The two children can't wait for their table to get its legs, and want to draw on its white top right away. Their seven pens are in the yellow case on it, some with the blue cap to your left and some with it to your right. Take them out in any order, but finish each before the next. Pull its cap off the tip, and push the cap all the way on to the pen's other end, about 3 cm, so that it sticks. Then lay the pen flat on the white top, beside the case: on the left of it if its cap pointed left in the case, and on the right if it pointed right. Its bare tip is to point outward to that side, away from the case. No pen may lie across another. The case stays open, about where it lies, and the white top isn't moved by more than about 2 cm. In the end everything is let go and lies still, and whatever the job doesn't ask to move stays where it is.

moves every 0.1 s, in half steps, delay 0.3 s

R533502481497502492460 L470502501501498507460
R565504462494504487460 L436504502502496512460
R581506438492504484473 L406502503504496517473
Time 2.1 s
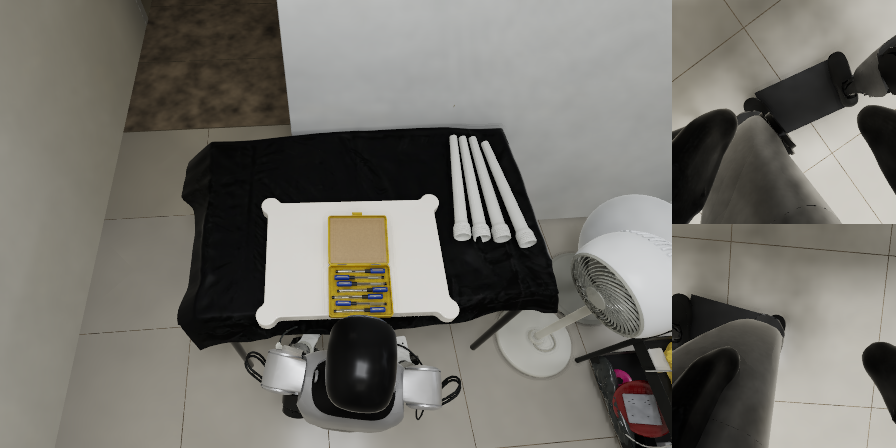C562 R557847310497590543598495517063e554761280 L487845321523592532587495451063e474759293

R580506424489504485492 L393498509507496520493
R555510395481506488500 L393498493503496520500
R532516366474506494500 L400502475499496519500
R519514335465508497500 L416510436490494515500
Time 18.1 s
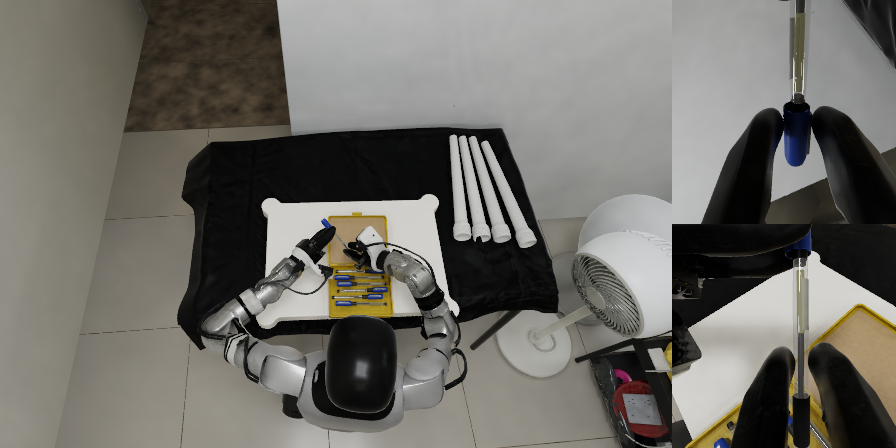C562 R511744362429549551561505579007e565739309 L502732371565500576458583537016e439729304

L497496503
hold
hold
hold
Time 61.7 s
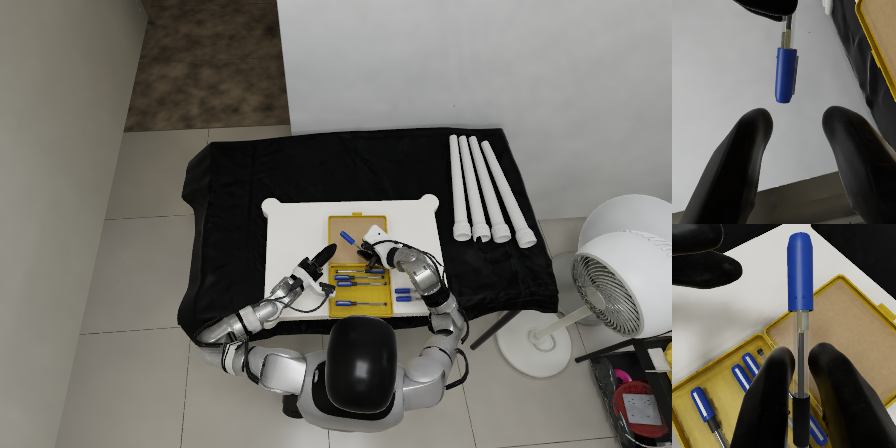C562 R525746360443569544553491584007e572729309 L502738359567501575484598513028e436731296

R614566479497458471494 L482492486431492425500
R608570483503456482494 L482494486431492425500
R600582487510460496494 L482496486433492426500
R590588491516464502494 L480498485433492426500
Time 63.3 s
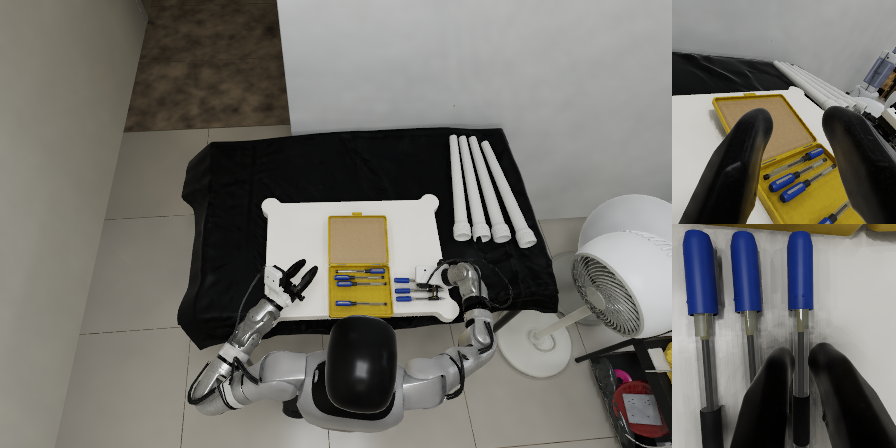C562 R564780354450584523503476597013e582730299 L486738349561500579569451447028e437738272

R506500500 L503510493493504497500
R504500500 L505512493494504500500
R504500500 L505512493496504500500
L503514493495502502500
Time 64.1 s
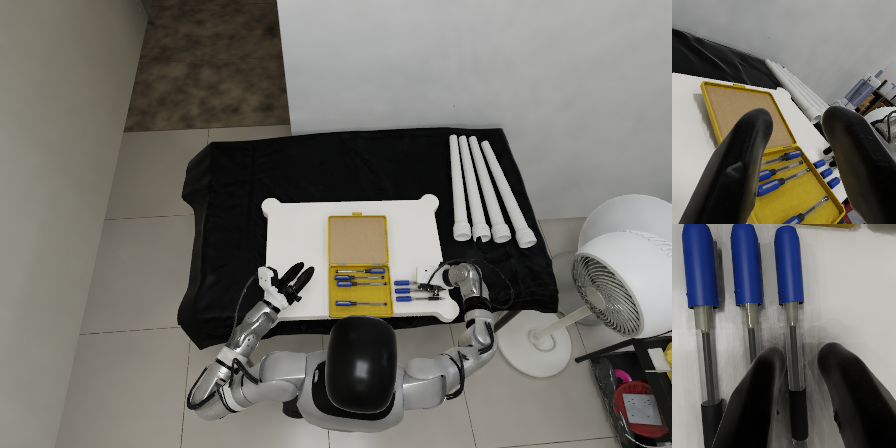C562 R565780353451584523504475597017e583730299 L485739348561501579565442451028e437737270

hold
R487478501498500499500
R475456503
R449440508494500498500
R428434512
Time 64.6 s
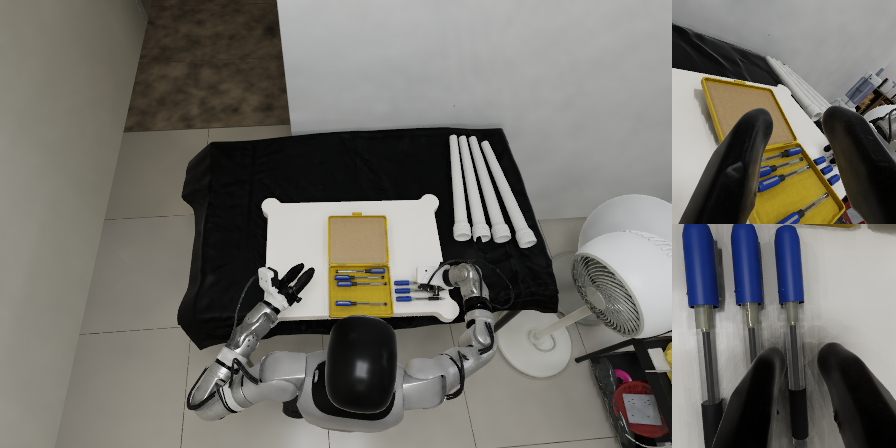C562 R564778353452585523504476597017e583728299 L485740347561502579565442451028e437737270

R400448513491498496500
R381464512487498495500
R361492513486496492500
R362516511485498490500
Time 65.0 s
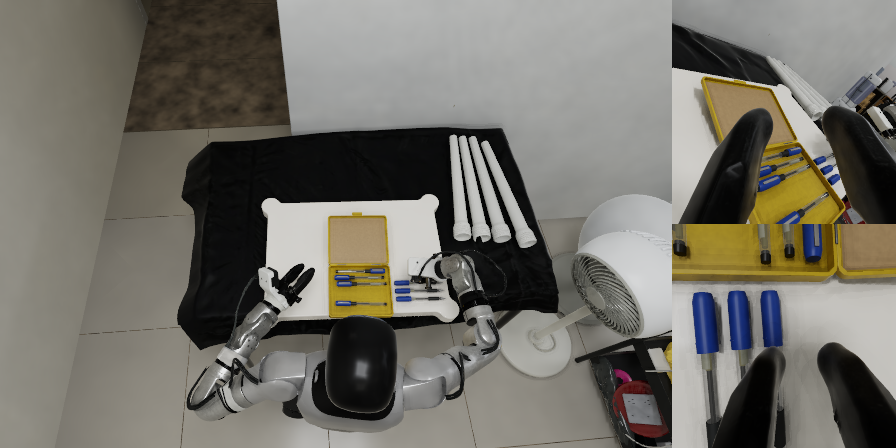C562 R554768356453585521503477597017e582726301 L485740347561502579565442451028e437737270

R389530513487502488500
R410536513491502490500
R445534512495504491500
R459526511497502492500
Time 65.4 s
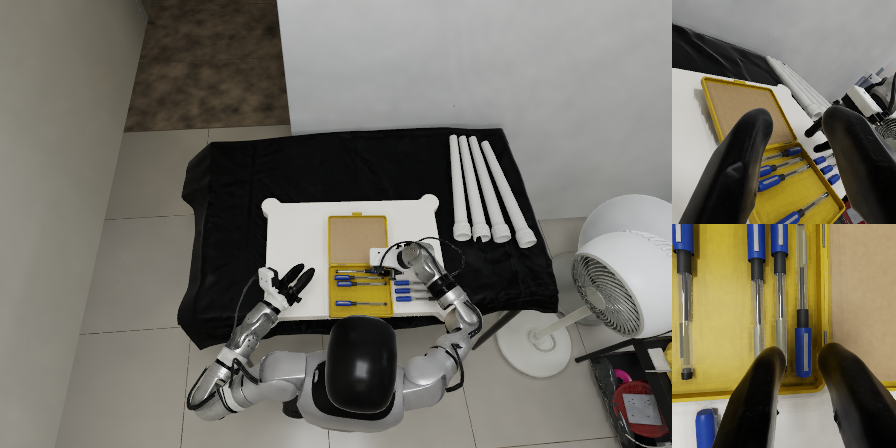C562 R528768357454588512498485599017e572726311 L485740347561502579565442451028e437737270

R481514510
R491504507
R499498504
R497498503
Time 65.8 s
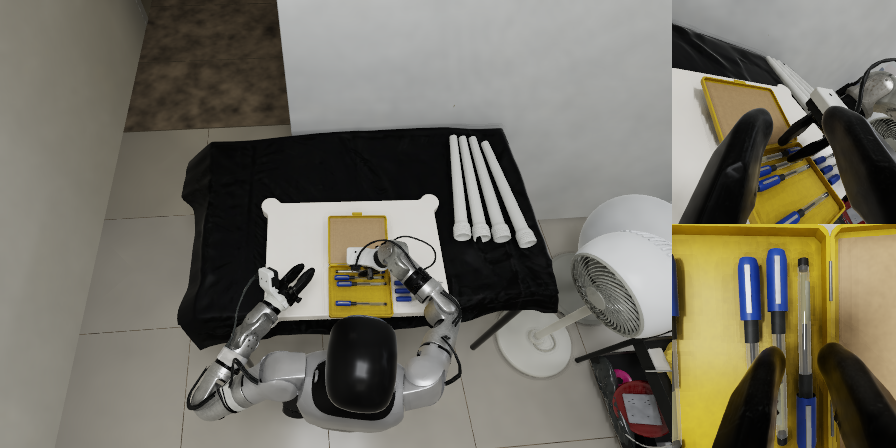C562 R520773359457590509500489599017e564728316 L485740347561502579565442451028e437737270

R495498502
R495496502
R497496503
hold
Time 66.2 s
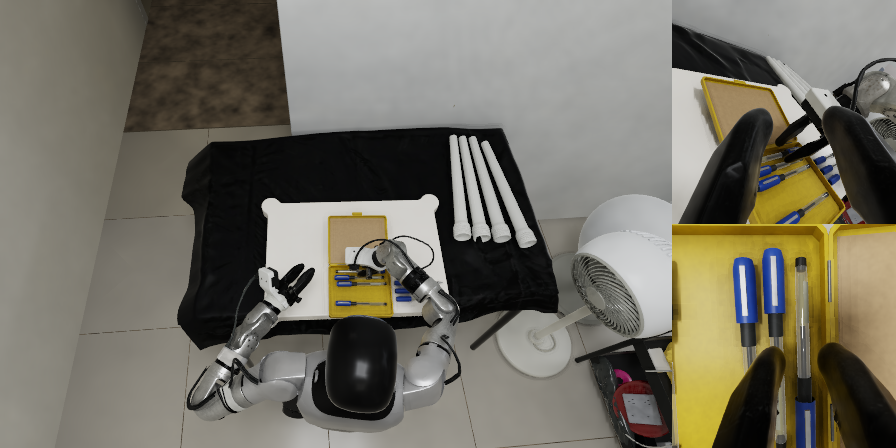C562 R520774359458590510500489599017e563728316 L485740347561502579565442451028e437737270

hold
hold
hold
R497512501500500500495
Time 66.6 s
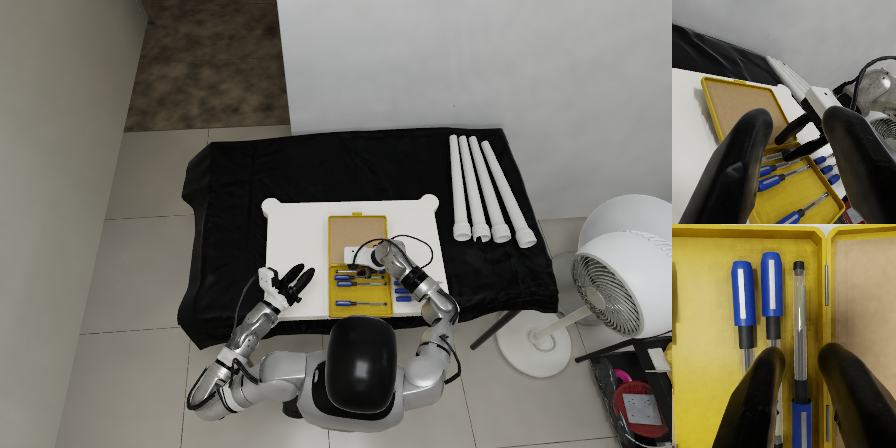C562 R520773360459590510499488599017e562728316 L485740347561502579565442451028e437737270

R499524504500500500495
R500532504
R503536503
R502530501
R502522501
R503514499
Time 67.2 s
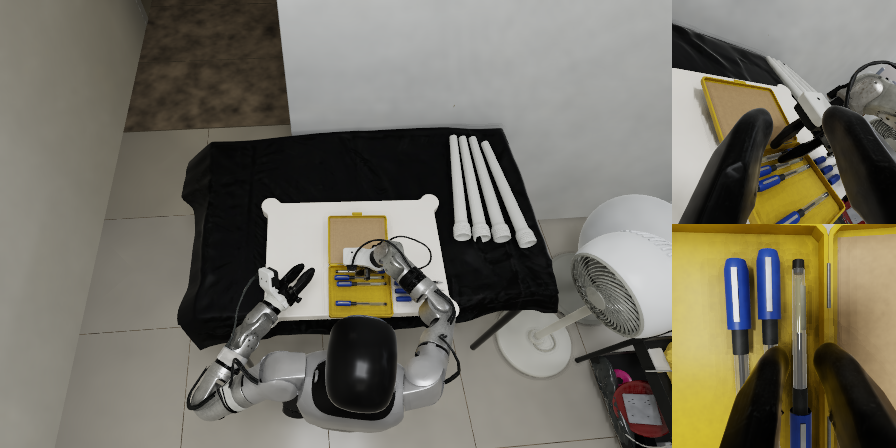C562 R520777360458590510499488599013e561729316 L485740347561502579565442451028e437737270

R501510498
R501508496
R501506496
R501506496500500500487
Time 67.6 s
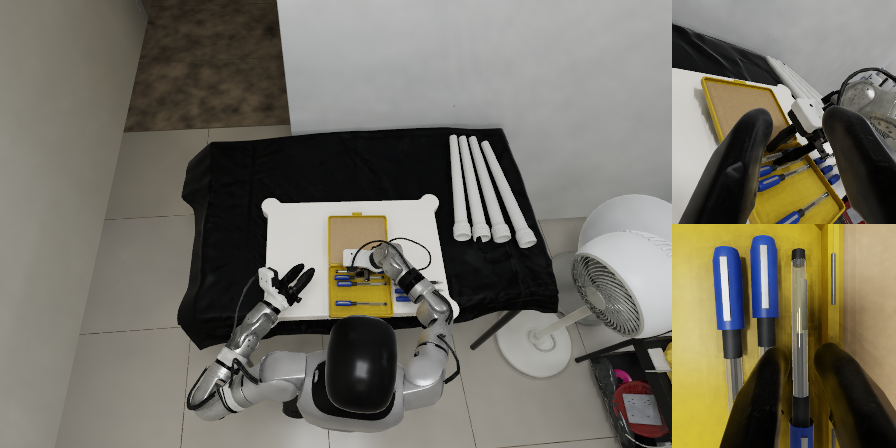C562 R520779361459590511499488599013e560730316 L485740347561502579565442451028e437737270

R501504498500500500487
R501486498499502502494
R501468498498504506494
R494440498499510513494
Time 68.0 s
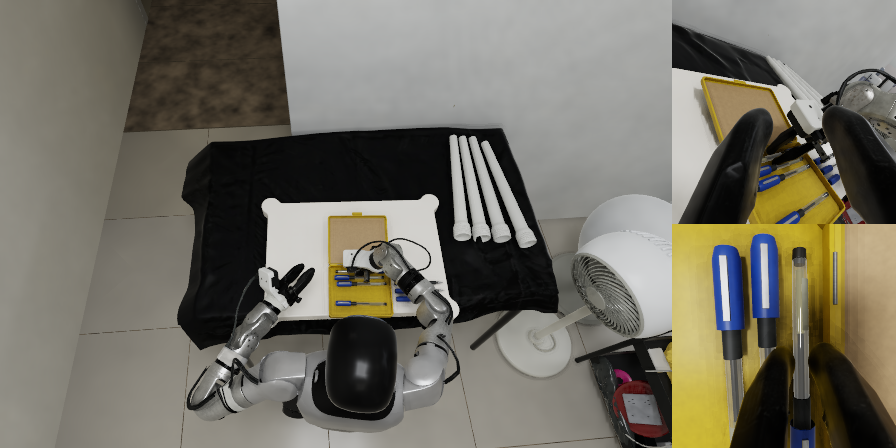C562 R520780361459590511499487599007e561730316 L485740347561502579565442451028e437737270

R486414503501514520494
R479398504504528534494 L510502502497500497500
R474388505503538546494 L521506502496500494500
R470390505503552562494 L540514501490502487500
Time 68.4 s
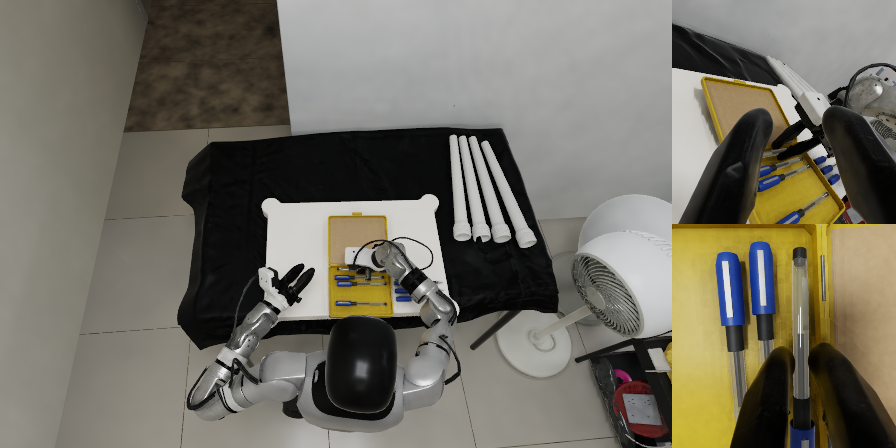C562 R520773361456589514505487599007e563729315 L485740347561502579565442451028e437738270

R465394505505558569494 L554522500486502486500
R470410505504556564494 L575530502482502480500
R473414508507550557494 L590538502477502476500
R484432508506536543494 L591540500477502478500
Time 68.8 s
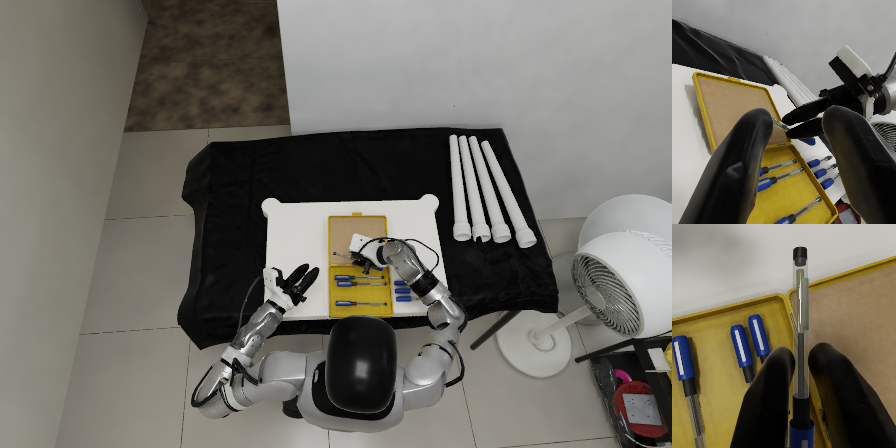C562 R516757361437572530536493593007e566731313 L491741348561501579561436454028e440743272

R488450504504528532494 L581542498477502482500
R497470503502516516494 L564534498482502486500
R500486500501506507494 L550526499487502488500
R501494498 L531514497493502495500
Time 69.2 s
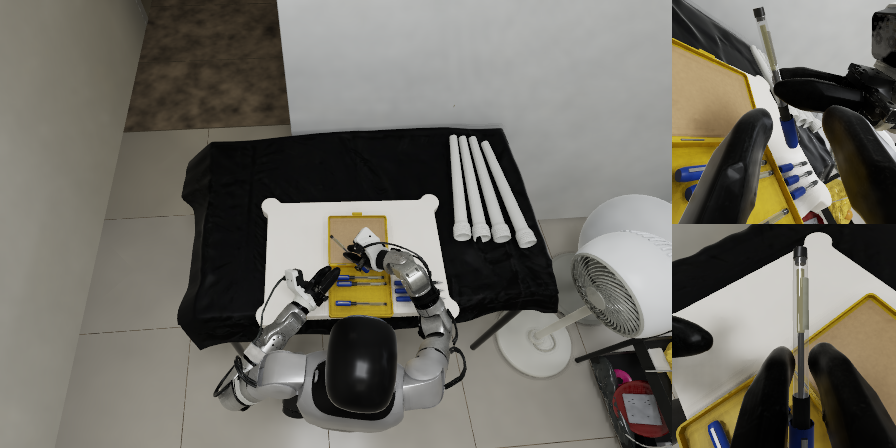C562 R512746363430552549559504581007e563739310 L505747349561501579550422462028e449752276

R499496497 L516506498
R497496497 L508500497
R497496497 L507498499
R499498497 L507498499
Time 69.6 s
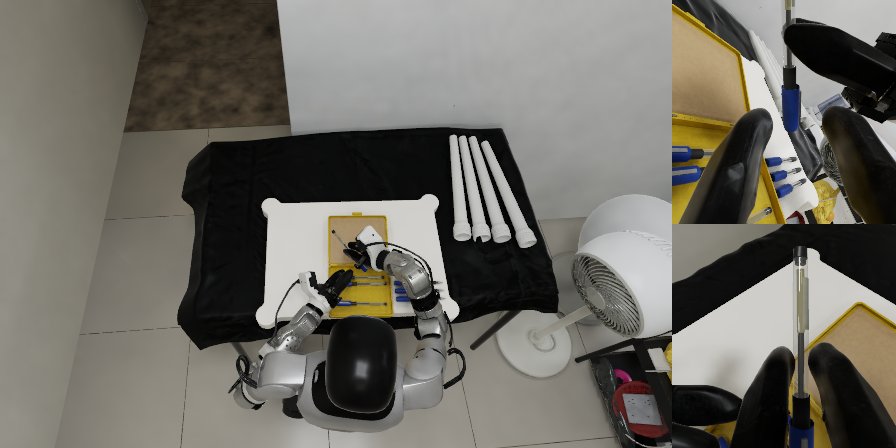C562 R511745363430550551561505579007e561741310 L511750349561503579547418467028e454755277

L507498499
L504498500
hold
hold
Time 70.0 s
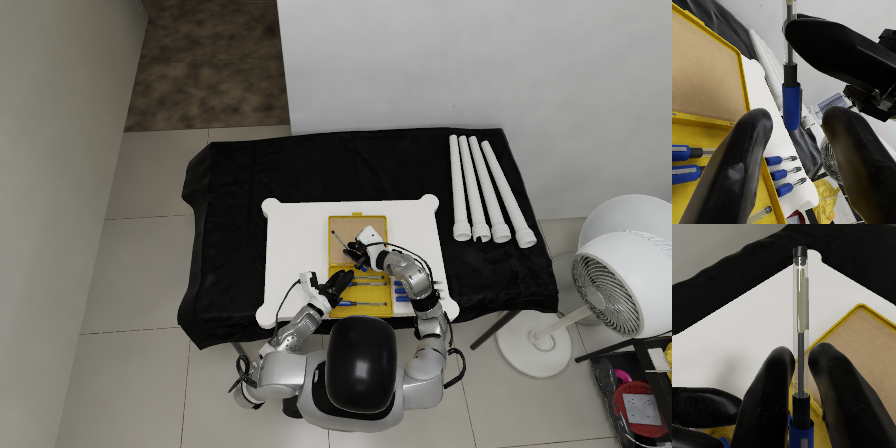C562 R511744362429549551561505579007e562741310 L512750348562503578546418467028e454755277

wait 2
L510504508
L519506518
L526510526
L526512528497502501500
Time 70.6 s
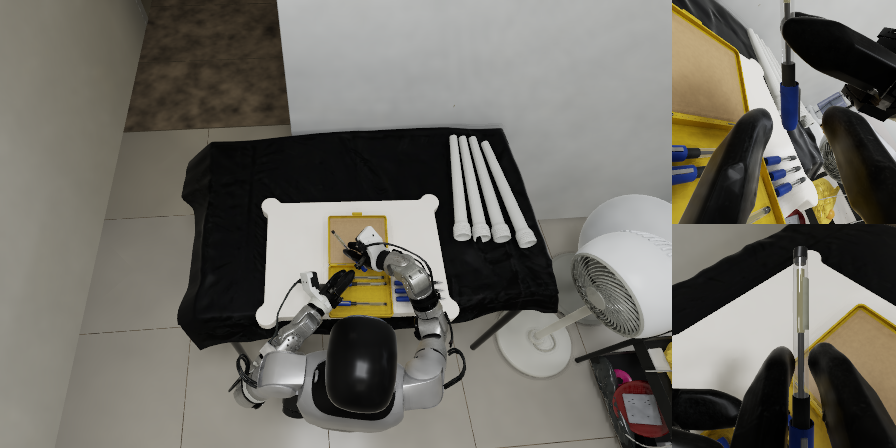C562 R511744362429549551561505579007e562741310 L512750349562503578546418466028e455756279

L524512527
L522508526
L519508518
L512506513
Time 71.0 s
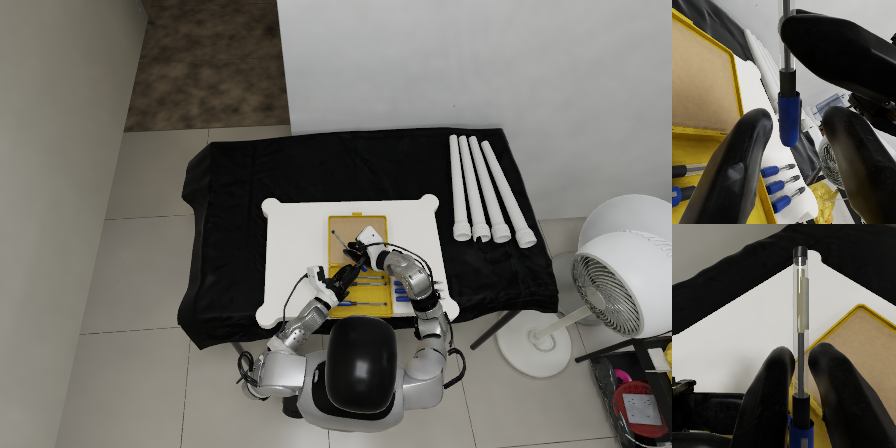C562 R511744362429549551561505579007e562741310 L517751354563502578546418466028e459758284

L507504505499500502471
L505502504500500500471
L504500501500500500485
L502500501500500500485
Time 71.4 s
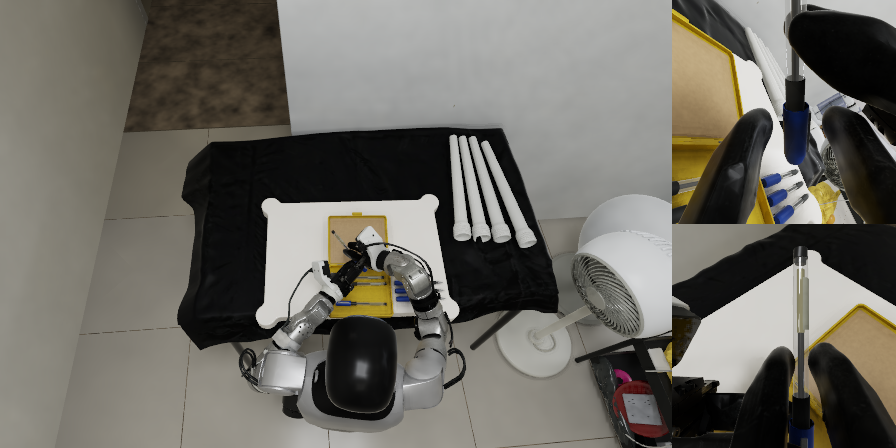C562 R511744362429549551561505579007e562741310 L519751357563503578546418466016e461758286

L506504496500500500485
L509508493
L519518484
L529526475
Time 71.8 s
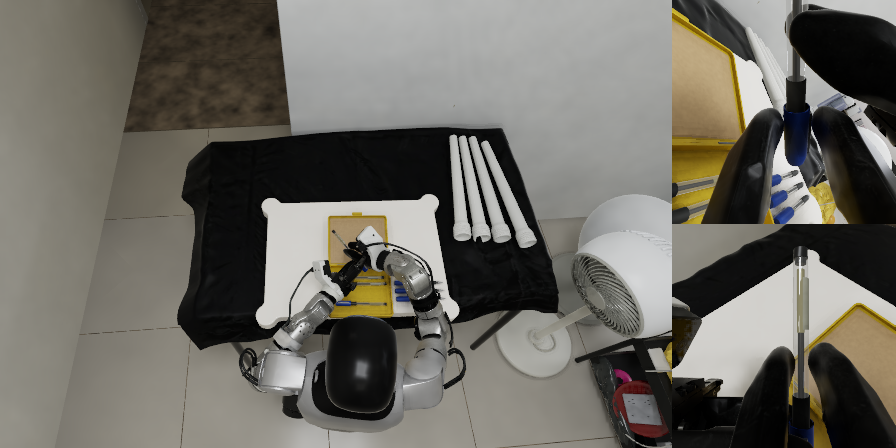C562 R511744363430549552561505579007e562741310 L519751357562503578546418467016e462758286

L536532469
L536532469
L516522470512502513490
L500512468521502523490
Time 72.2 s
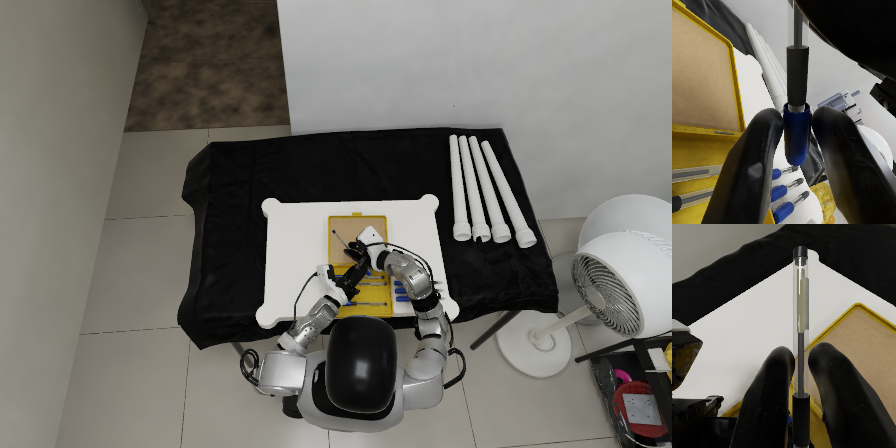C562 R511744363430549552561505579007e562741310 L523755354562504578546417467016e463759284

L471492471545502555490
L452472474566502576490
L435452500583504594490
L430440524587504600490
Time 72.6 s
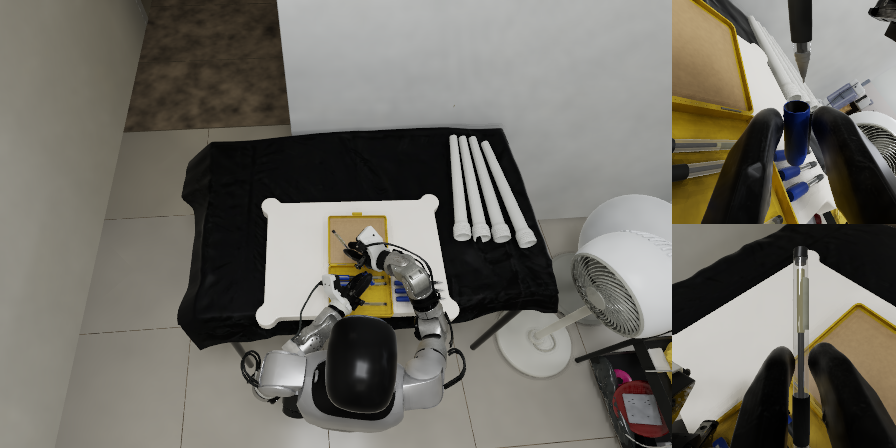C562 R511744363430549551561505579007e562741310 L523758349562504578557429459016e461758282

L424428549591502601490
L418422564591498601490
L420422569591500601490
L419422573590498603490
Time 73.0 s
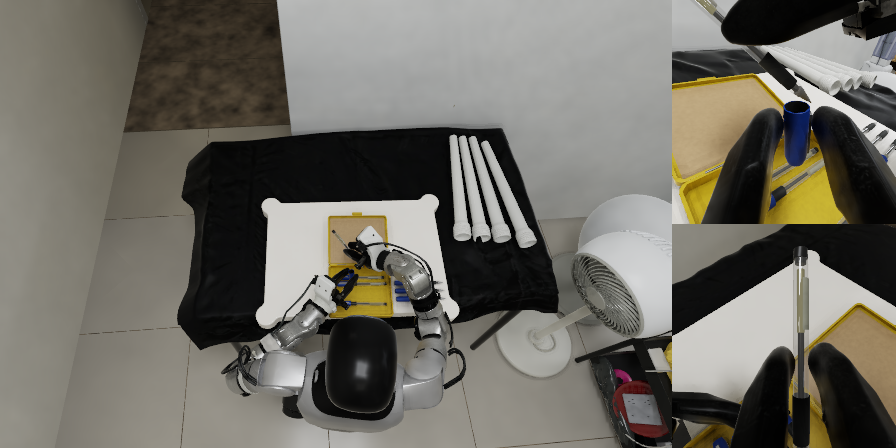C562 R511744363430549551561505579007e562741310 L511749352563502578578501437016e447749287

L427430574592498604490
L439436570593500602490
L459450565594500605490
L473464560591498606490
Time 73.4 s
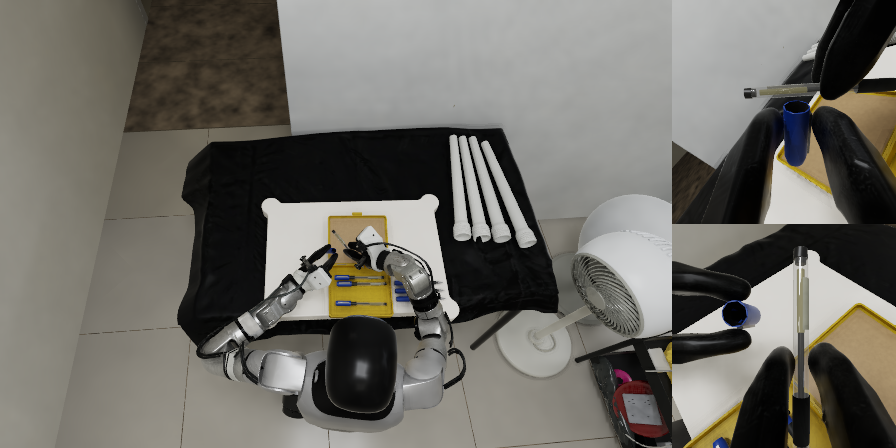C562 R511744363430549551561505579007e562741310 L499736362564501577551575457016e438735295

L493484549584496601490
L503494540580496595490
L507504525563496573490
L506504517549496554490
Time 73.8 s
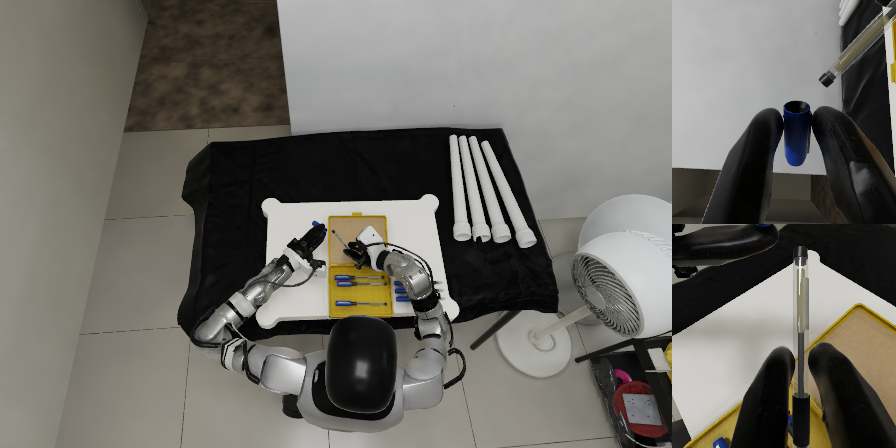C562 R511744363430549551561505579007e562741310 L497729371567499574494600507016e437727301

L503500508529494529490
L502496505516494513490
L499488504508496501490
L493488506504496500490
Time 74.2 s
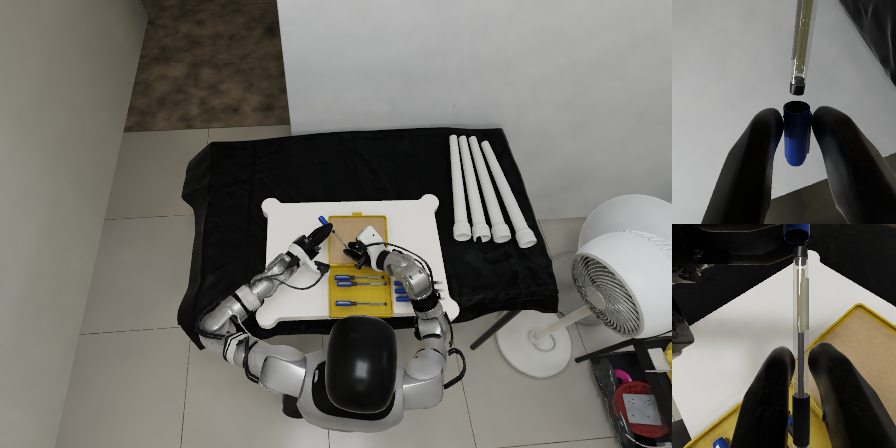C562 R511744363430549551561505579007e562741310 L501733372568502574460585535016e439727304

L490486509504496500490
L490486509504496500490
L490486509504496500490
L490484509504496500490
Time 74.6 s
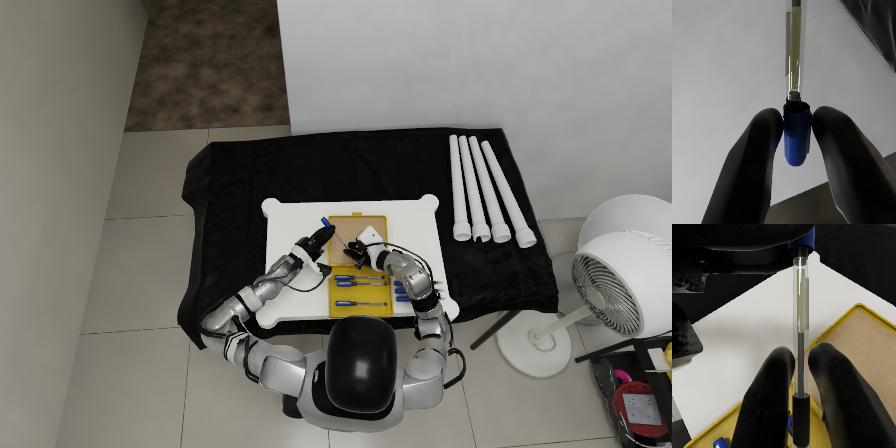C562 R511744363430549551561505579007e562741310 L502733371568501574459584536016e439727305

L490486509504496500490
L493488508
L496492505
L497496501
L499496502
hold
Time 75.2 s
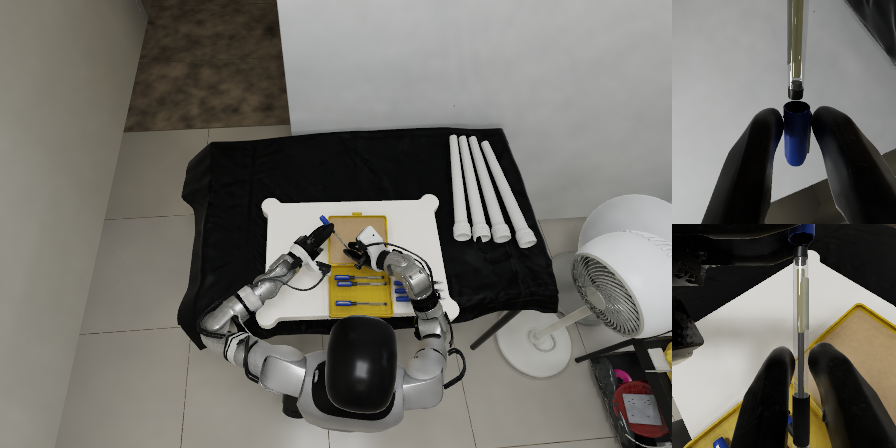C562 R511744363430549551561505579007e562741310 L501732372567500575459583537016e439727305

hold
hold
hold
L501504496
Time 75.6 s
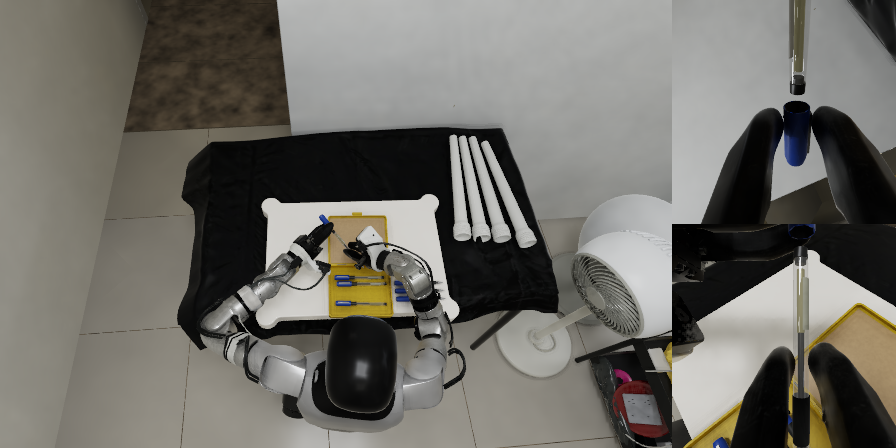C562 R511744363430549551561505579007e562741310 L501731373566500575458583537016e439727305

L504506495
L505508493
L507510492
L507512492
L508512490
L508514490
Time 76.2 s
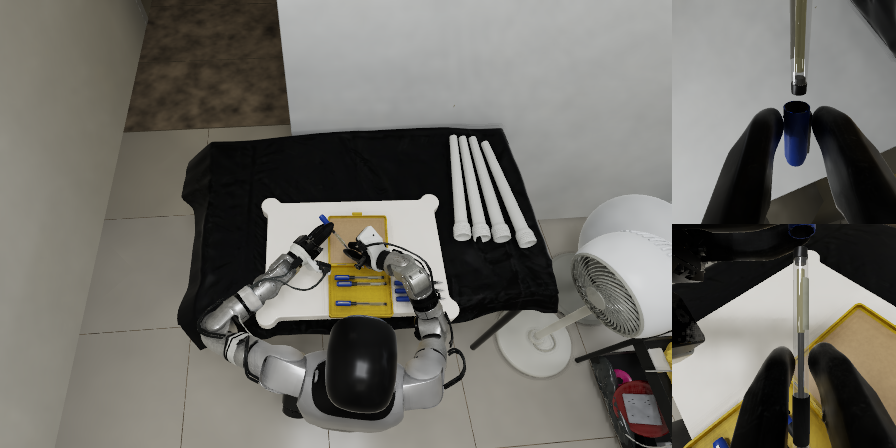C562 R511744363430549551561505579007e562741310 L501731372566499575458583538016e439728305

L511514489
L507512492
L505510493
L504508495
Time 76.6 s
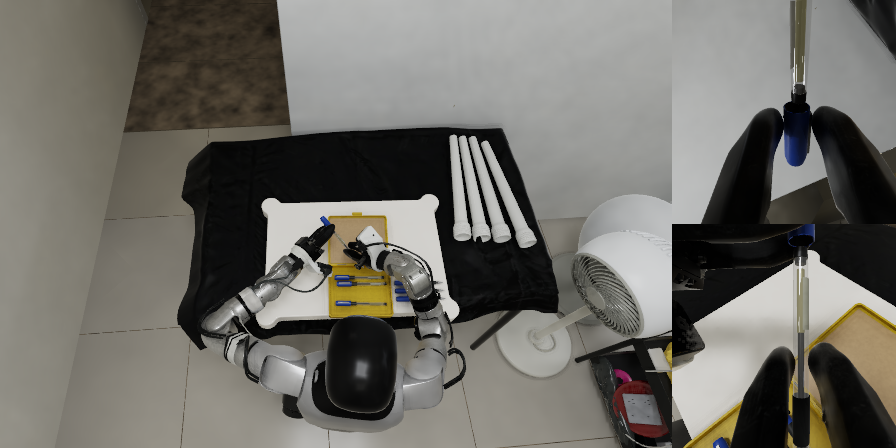C562 R511744363430549551561505579007e562741310 L502732371566499575458583538016e439728305

L504508495
L504508495
L501506496
L501504498
hold
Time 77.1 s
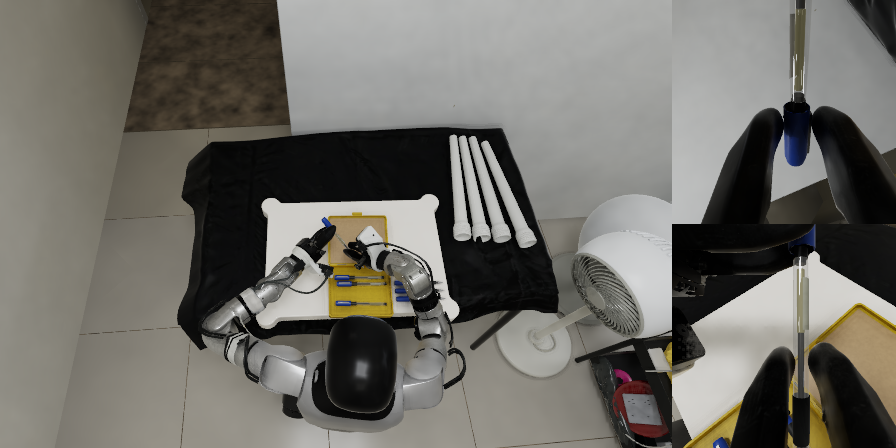C562 R511744363430549551561505579007e562741310 L502733371566499575458583537016e439729305

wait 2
L507504494
L513508490
L517514485
L522518483
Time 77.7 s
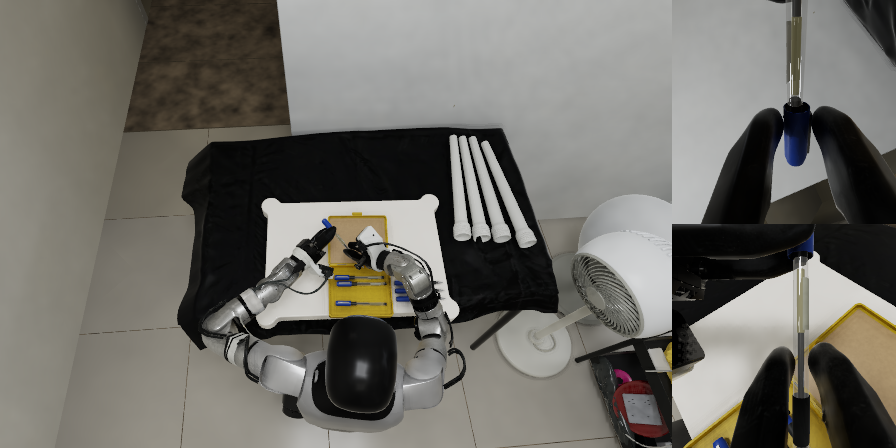C562 R511744363430549551561505579007e562741310 L503734371566500575459583537016e440729304

L526522478
L526522478
L521518480
L519516484
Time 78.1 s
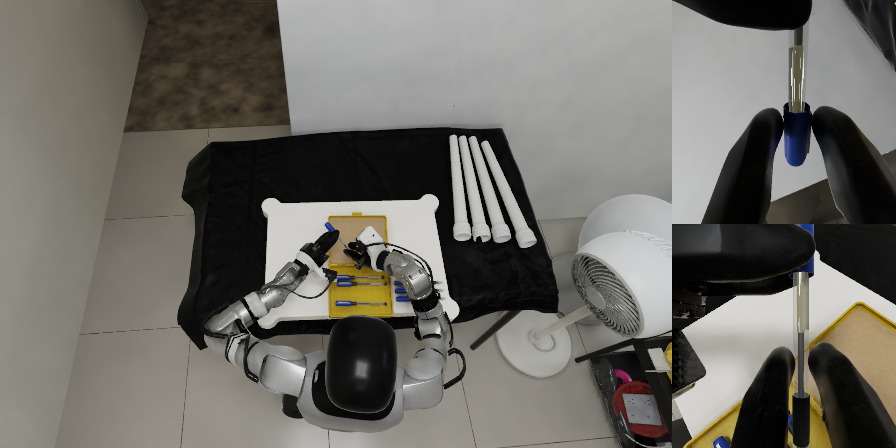C562 R511745363430549551561505579007e562741310 L506736368566499575459583537016e441732304

L510508491
L503502497
L501502496
L501502496
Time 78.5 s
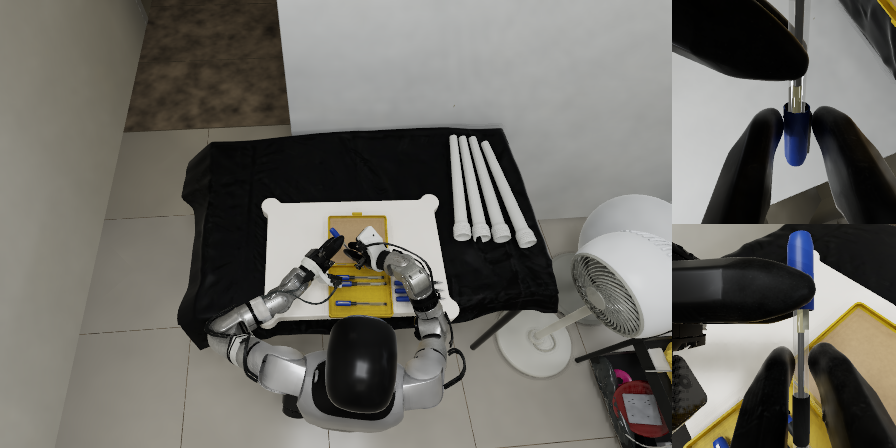C562 R511745363430549551561505579007e562741310 L508738367565499576458583537016e441734304

L503502497
L503502497
L503502497
L503502497
